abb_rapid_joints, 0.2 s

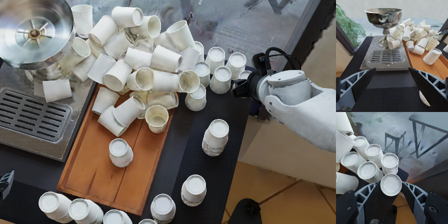R joints -7 -43 -22 -81 106 23 -21, 570 -215 53, 56 15 -82, 26 -97 0, 44. L joints 102 -73 -140 -114 18 38 -83, 352 398 152, 74 -32 -59, -39 -92 2, 80. Camera 114 24 1061, 36 -2 -93, -6 -100 0
T_ROB_R: MoveAbsJ [-7.3,-43.0,-22.2,-81.3,106.2,23.1,-20.8], vmax, fine, tool0;
T_ROB_R: g_MoveTo 44.2;
T_ROB_L: MoveAbsJ [102.0,-73.5,-139.9,-113.7,18.1,37.8,-83.1], vmax, fine, tool0;
T_ROB_L: g_MoveTo 79.6;

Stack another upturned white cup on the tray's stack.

T_ROB_R: MoveAbsJ [-3.6,-40.6,-21.1,-85.1,108.1,26.8,-22.9], vmax, fine, tool0;
T_ROB_R: g_MoveTo 42.6;
